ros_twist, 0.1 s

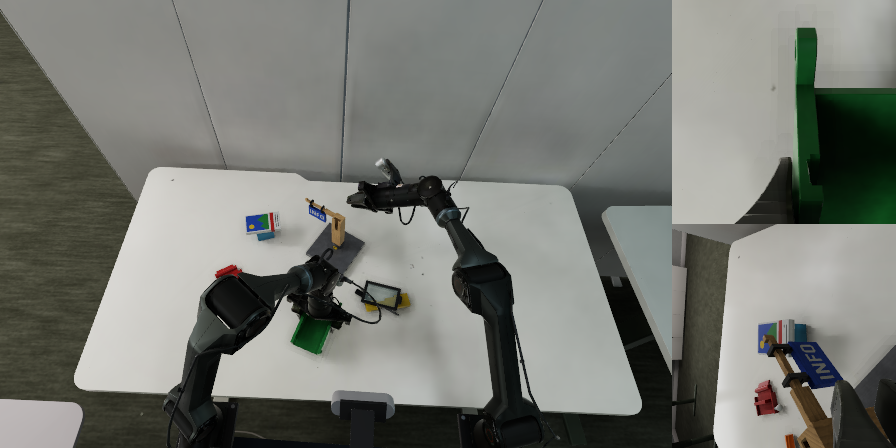R 540 4 167, 21 82 -53, 12 -56 -82, 16. L 243 83 48, -14 4 -99, -33 -94 1, 78. Camera -80 48 1042, 53 0 -85, 4 -100 3

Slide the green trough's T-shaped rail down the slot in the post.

right_twist: {linear: {x: -0.043, y: -0.083, z: 0.003}, angular: {x: -0.02, y: 0.02, z: 0.02}}
right_gripper: {position: 0.015}
left_twist: {linear: {x: 0.059, y: -0.006, z: 0.056}, angular: {x: -0.10, y: -0.19, z: -0.03}}
left_gripper: {position: 0.037}
